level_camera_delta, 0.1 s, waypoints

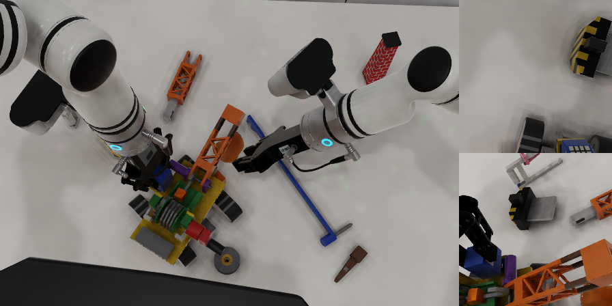R 27 699 276, -61 79 5, 53 37 76, 25. L -104 662 239, 10 100 1, 51 -6 86, 26. Camera 756, 0 93 38, 100 0 0

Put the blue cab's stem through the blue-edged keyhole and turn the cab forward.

R500500500501499500499 L500509500500500500488
